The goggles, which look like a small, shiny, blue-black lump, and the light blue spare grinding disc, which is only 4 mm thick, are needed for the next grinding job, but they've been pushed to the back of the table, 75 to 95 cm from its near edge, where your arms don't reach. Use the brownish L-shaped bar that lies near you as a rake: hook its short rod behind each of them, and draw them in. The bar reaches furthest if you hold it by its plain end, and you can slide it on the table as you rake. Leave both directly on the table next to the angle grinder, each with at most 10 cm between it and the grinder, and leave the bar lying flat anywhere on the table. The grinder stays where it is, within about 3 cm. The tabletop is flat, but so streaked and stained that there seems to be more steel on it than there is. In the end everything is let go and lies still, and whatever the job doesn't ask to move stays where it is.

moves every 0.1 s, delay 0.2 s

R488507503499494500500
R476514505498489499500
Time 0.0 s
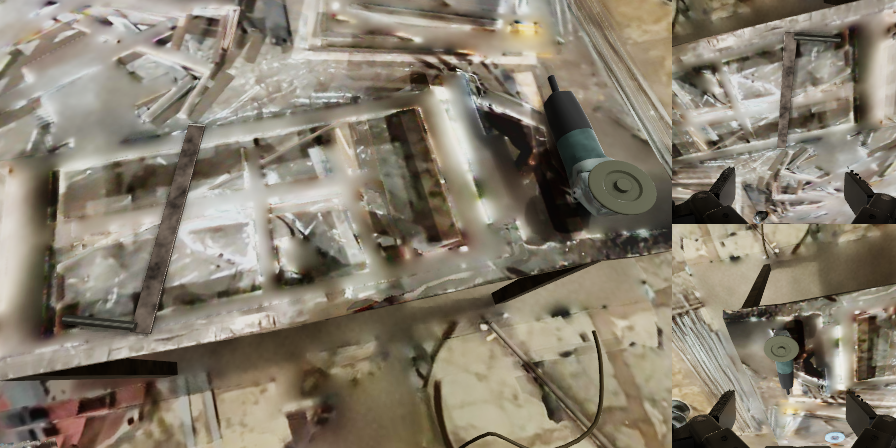C569 R610563273504587549400504501088 L429565280502588548400498506087

R456527510496479498500
R446533512495474498500
R435539514494468498495
R434539514494467498495
R432541514494466498493
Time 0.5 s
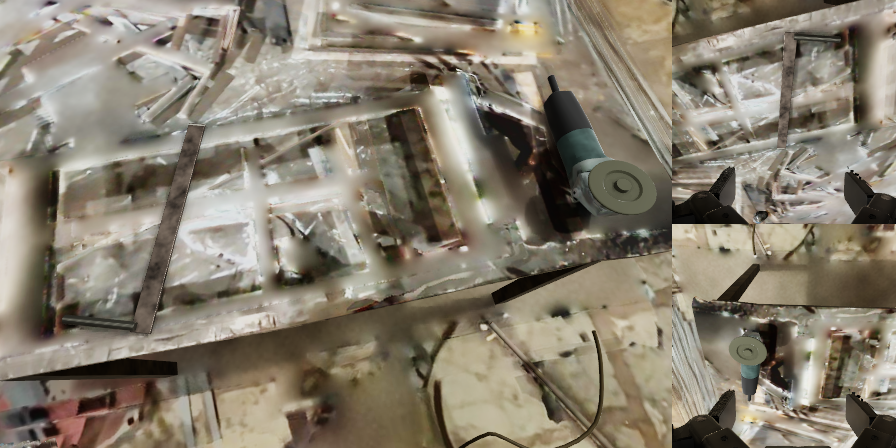C569 R591574277491590543405505470088 L429565280502588548400498506087

R433541514494466498500
R433541514494466497495
R432541514494465497500
R431541514495466496495
R430540515496466496500
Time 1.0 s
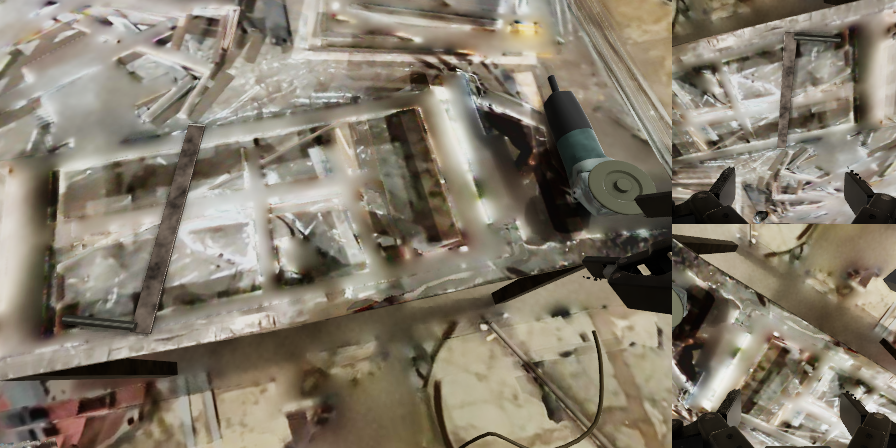C569 R561593284476594525434503425078 L429565280502588548400498506087

R430540515498466495494
R431540515498465495500
R432540515499466494494
R433539515500466494500
R434538515501466494495
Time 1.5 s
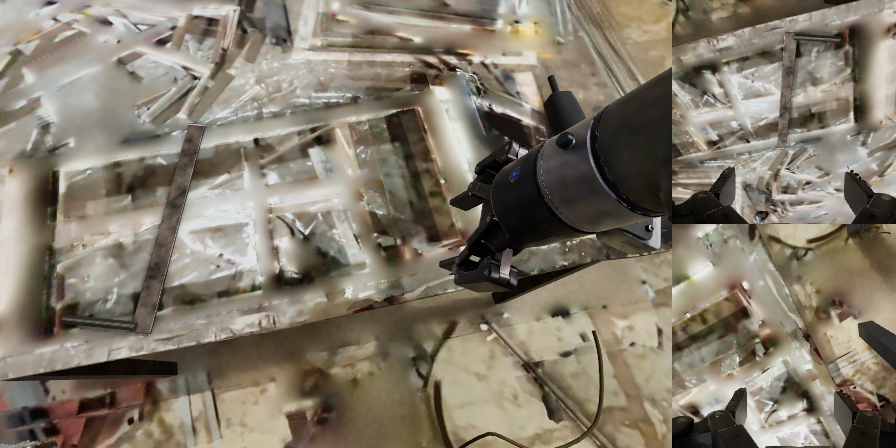C569 R529611290475597506483502401072 L429565280502588548400498506087

R434538515501466494500
R434537515501466494495
R433538515501466494500
R432536515501467495494
R432536515502468495500
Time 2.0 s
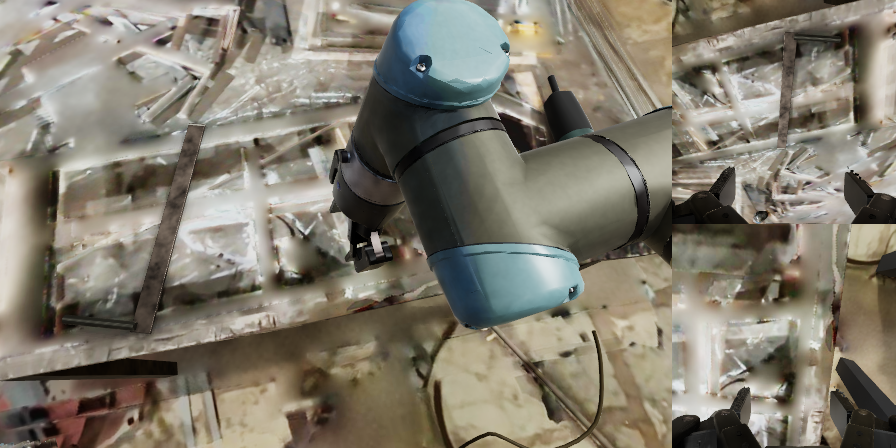C569 R499629297484599496537502407064 L429565280502588548400498506087

R431534515502469496495
R431533515503469496500
R432531516503470497500
R432530516503471497500
R433528516503472497500
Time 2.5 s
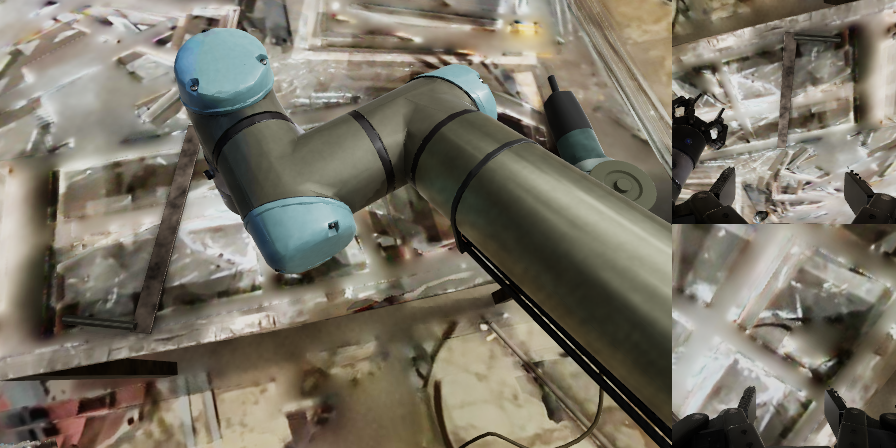C569 R468644304494600494577501436058 L429565280502588548400498506087

R433527515503472498500
R434526514504472498494
R435526514504473498494
R447521511503479498493
R460518508502484499500
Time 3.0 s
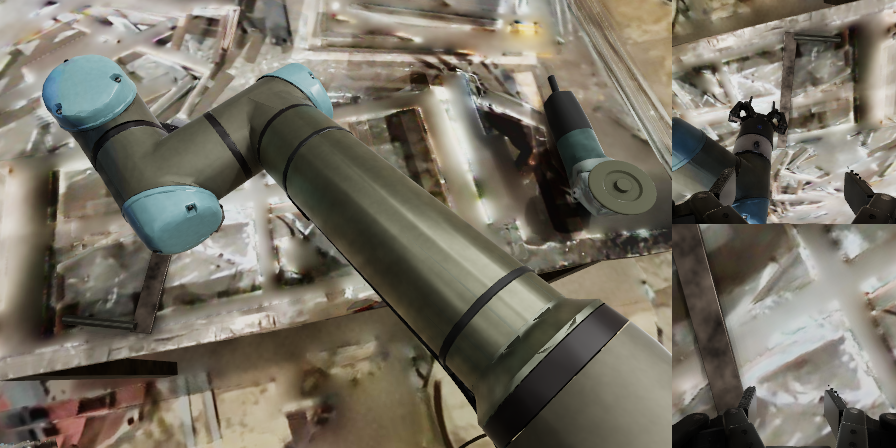C569 R441655311499600498596501471055 L429565280502588548400498506087

R480509504501492500500
R491504501500496500500
hold
hold
hold
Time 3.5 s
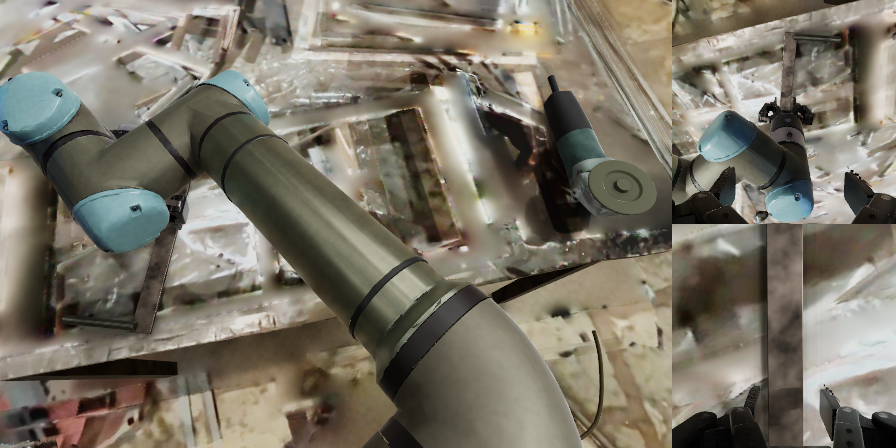C569 R428660313500600500599500489051 L429565280502588548400498506087

hold
R499506501500500500495
R499511502500499500495
R499513502501499500492
R499512501
R500508500
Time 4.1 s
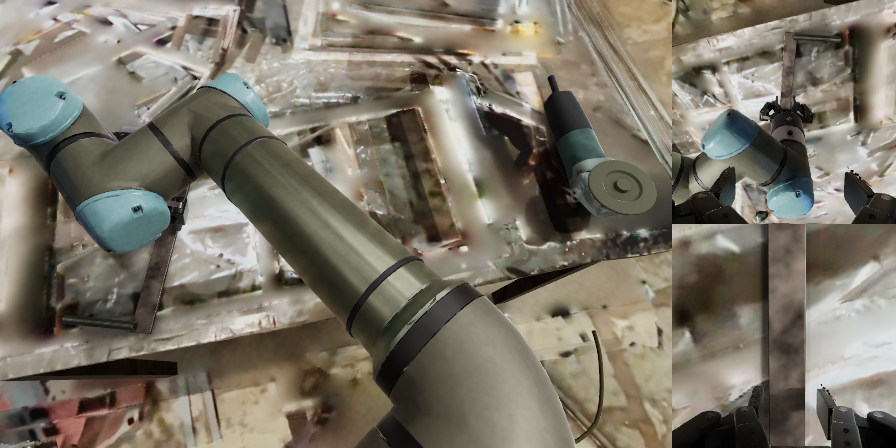C569 R428663314500600500599500490046 L429565280502588548400498506087

R500504499
hold
hold
hold
hold
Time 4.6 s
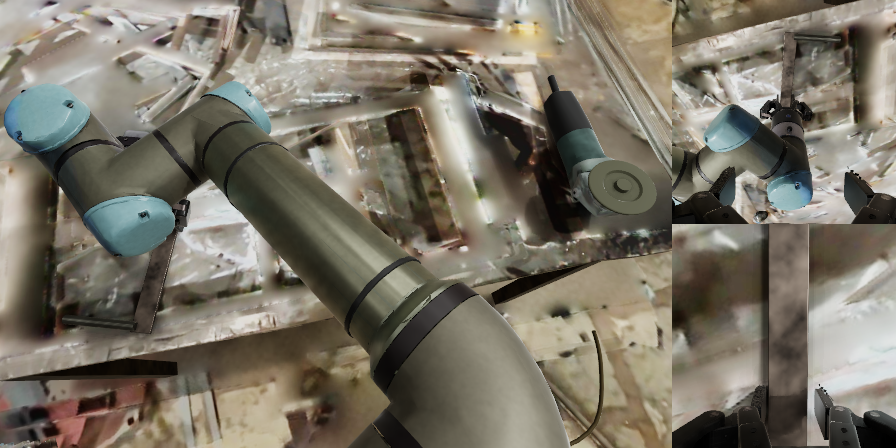C569 R428665314500600500599500490043 L429565280502588548400498506087

R500501499
R500501499
R500502500
R499502500
R499502500
R500503500
R500503500
R500504500
R500504500
R500504500
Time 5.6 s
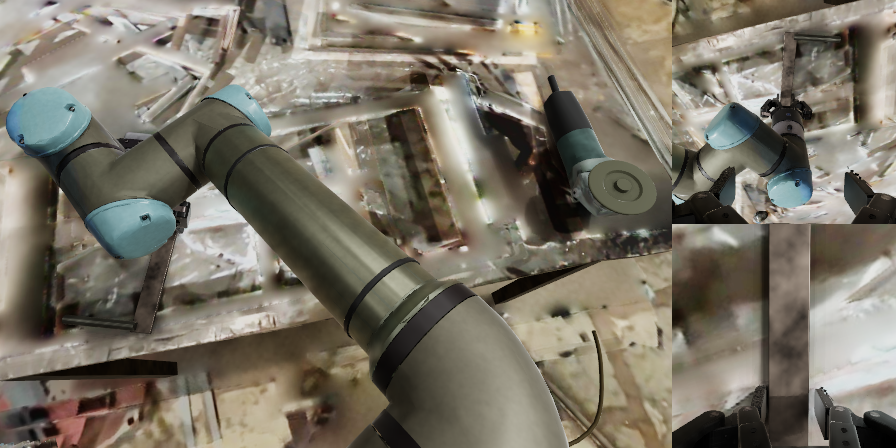C569 R428666314500600500599500490043 L429565280502588548400498506087

R500504500
R501505500
R501505500
R501504500
R500504500
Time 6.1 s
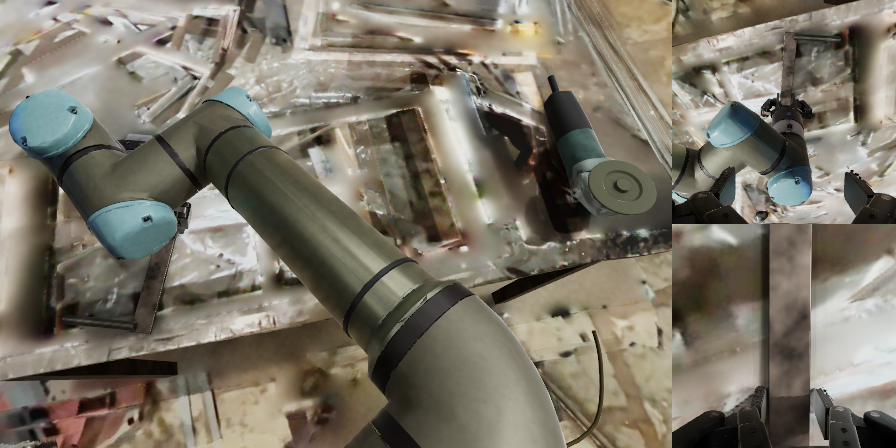C569 R428667314500600500599500490043 L429565280502588548400498506087

R500504500
R500504500
R500500500
hold
R500499500
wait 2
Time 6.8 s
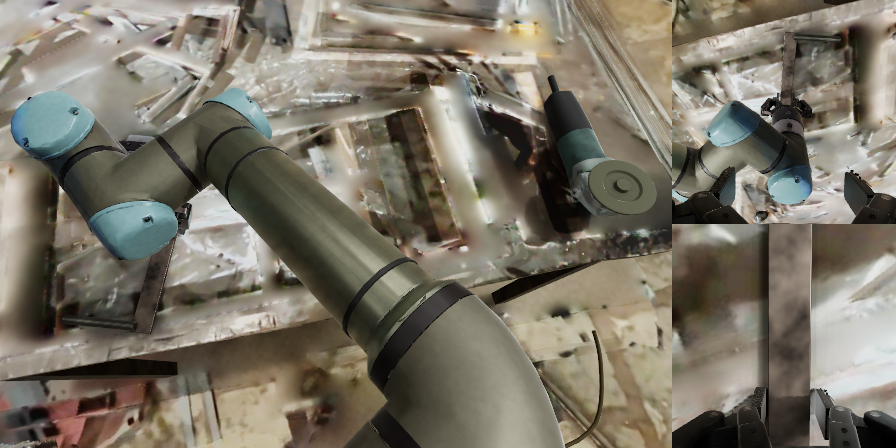C569 R428668314500600500599500490043 L429565280502588548400498506087

hold
hold
R500500499500500500460
R500500499500500500460
R500500499500500500460
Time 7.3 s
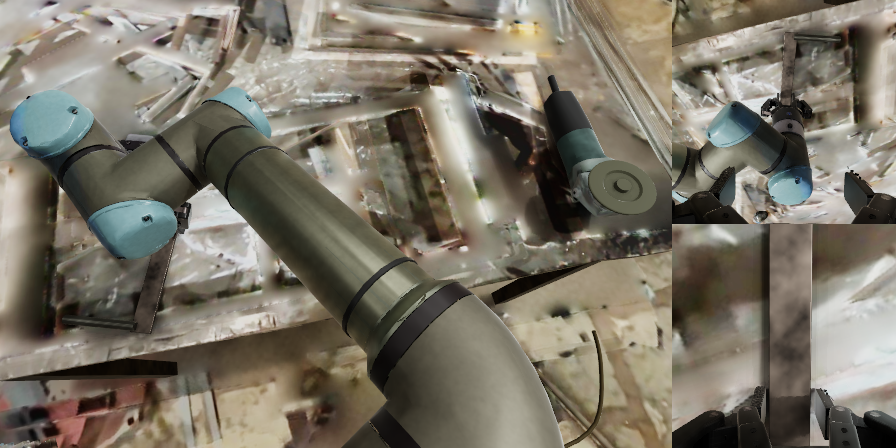C569 R428668314500600500599500490041 L429565280502588548400498506087

R500500499500500500467
R500499499500500500467
R500500499500500500466
R503495498500503500490
R505490498499505500490
R512490498499512500490
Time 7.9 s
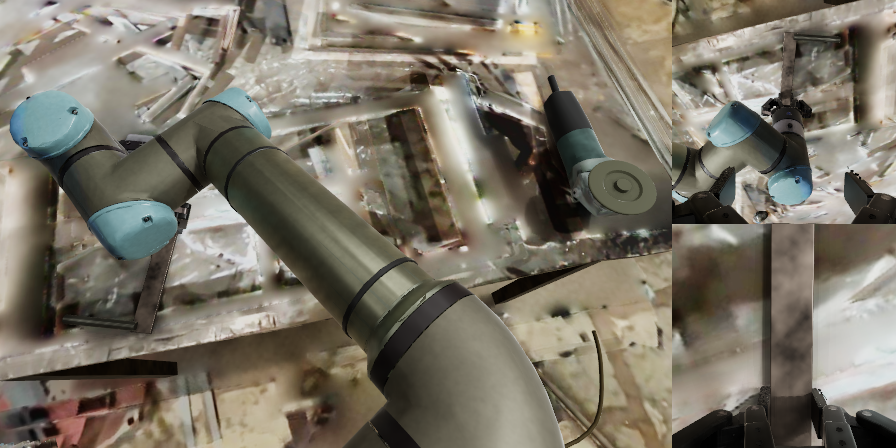C569 R428668314500600500599500489034 L429565280502588548400498506087

R515491500500517501490
R523494499501524501490
R525495499501528501490
R529495498501531500490
R529495499501533500490
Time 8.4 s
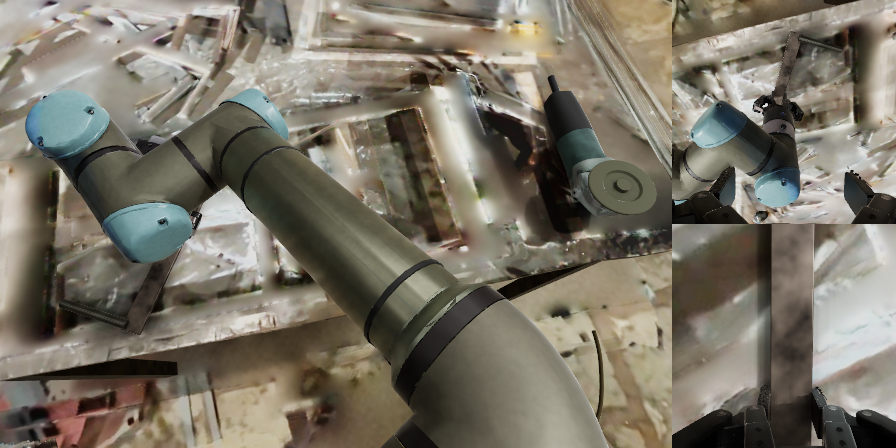C569 R436666312500600499592499461034 L429565280502588548400498506087

R531495498501533500490
R531495498501533501490
R531496498500533501490
R531496498500533501490
R530496499500533501490
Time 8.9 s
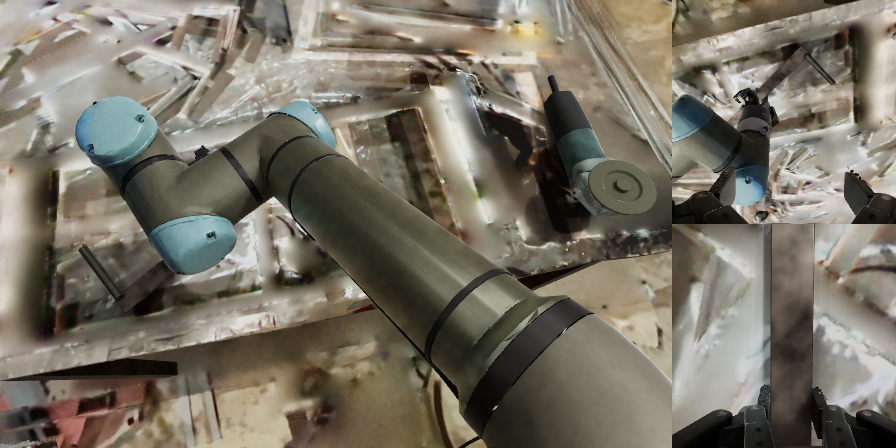C569 R450666310501600499561499421034 L429565280502588548400498506087

R531495498501533500490
R530495498501533500490
R531496498501533500490
R531496498501533501490
R531496498501534501490
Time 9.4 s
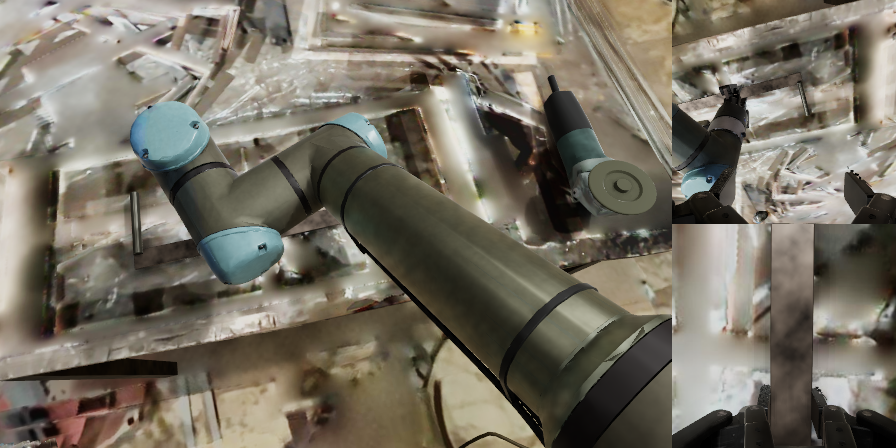C569 R463666308501600499513499401035 L429565280502588548400498506087

R530496498501533500490
R530496498501533500490
R531497498501532500490
R531496498501533501490
R529497498500531501490
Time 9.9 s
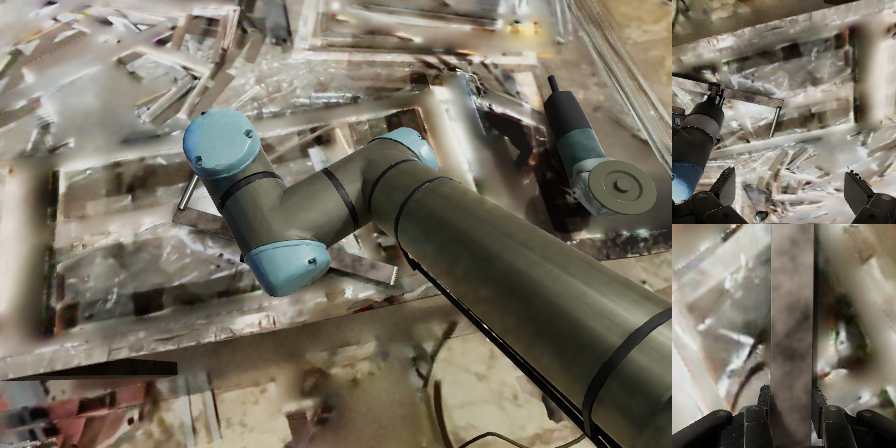C569 R478666306501600500461500408035 L429565280502588548400498506087

R527497499500530501490
R526498498501528500490
R525498499501527500490
R523497499501524500490
R519497500501521501490
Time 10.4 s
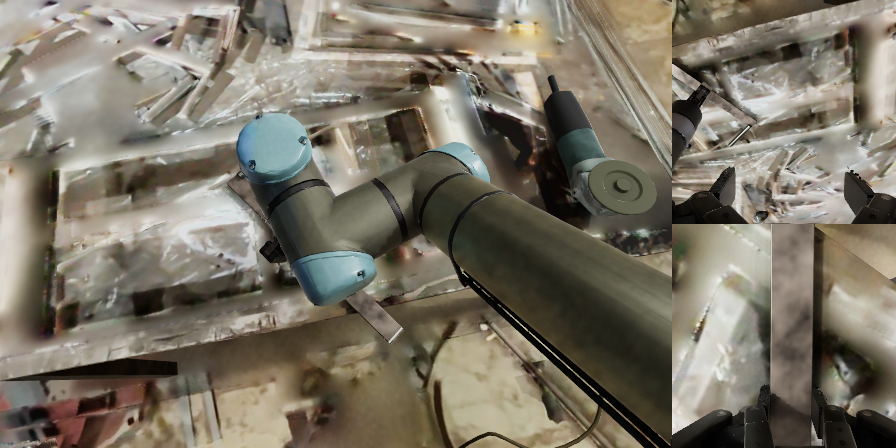C569 R490666304501600499424500435035 L429565280502588548400498506087

R513499500501514500490
R509501501501510500490
R504501502500504500490
R503500501
R500498501
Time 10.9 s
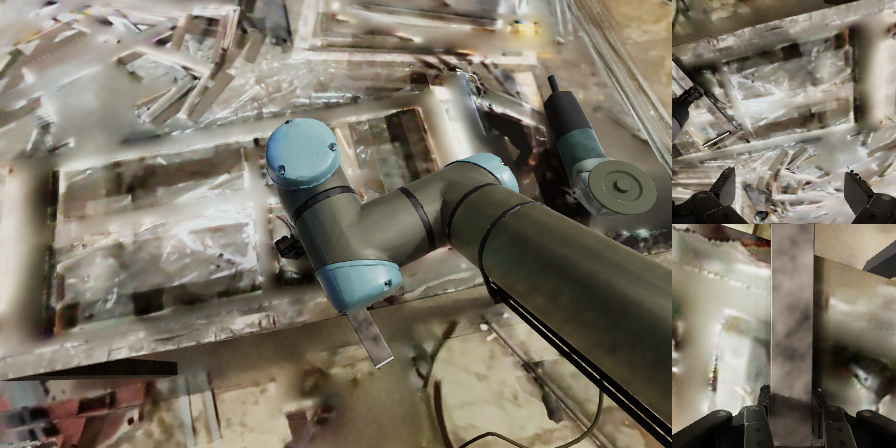C569 R496667304501600500411500453034 L429565280502588548400498506087

R500498502
R500498502
R500498502
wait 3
R500500501501500500514
R500500500501500500513
R506496489504500502513
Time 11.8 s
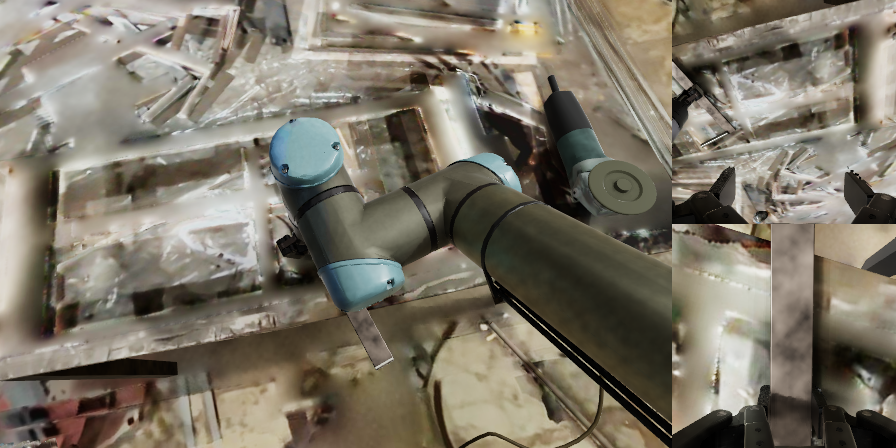C569 R496666304500600500412500453034 L429565280502588548400498506087

R512492476507500504508
R519489463511500506500
R522489459513500507500
R525493453514500507500
R526496451514500508500
